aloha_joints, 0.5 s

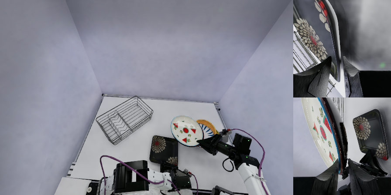R joints -17 57 39 -29 -54 50, 252 -224 211, 62 65 -43, -32 -30 -90, 16. L joints -83 119 67 -25 -46 19, 175 -27 22, 73 -6 -68, -68 8 -73, 20. Camera -55 75 896, 68 4 -73, 7 -100 1
[-1.452, 2.072, 1.170, -0.441, -0.800, 0.333, 0.22, -0.299, 0.994, 0.683, -0.505, -0.936, 0.878, 0.18]

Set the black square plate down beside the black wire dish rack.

[-1.452, 2.081, 1.167, -0.409, -0.787, 0.339, 0.16, -0.299, 0.997, 0.683, -0.505, -0.936, 0.878, 0.00]
